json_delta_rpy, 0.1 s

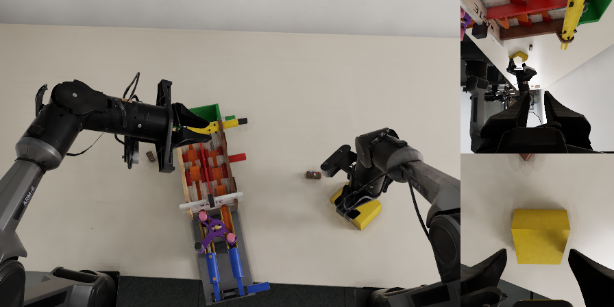R 218 -268 44, -20 -18 -96, 69 -73 -1, 88. L 272 82 264, 13 -82 -56, 99 13 4, 21. Camera -3 12 840, 38 3 -93, 5 -100 -1

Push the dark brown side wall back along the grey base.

{"right": {"position": {"x": -0.5, "y": -0.9, "z": -4.9}, "grip": 0.94}, "left": {"position": {"x": -3.8, "y": -1.6, "z": -5.0}, "rotation": {"roll": 3.1, "pitch": -0.9, "yaw": -2.3}, "grip": 0.23}}
